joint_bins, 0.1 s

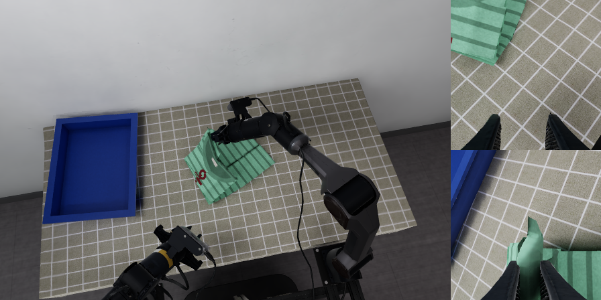R joints 22 112 -87 43 42 -18, 423 -5 173, 31 64 -70, 38 -76 -53, 12. L joints -51 45 -27 -2 32 1, 147 115 171, 44 -52 -73, -78 -63 -1, 27. Camera 23 50 1036, 37 -8 -93, -20 -98 0

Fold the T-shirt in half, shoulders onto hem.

122 132 128 133 130 121 0 128 128 128 128 128 128 72
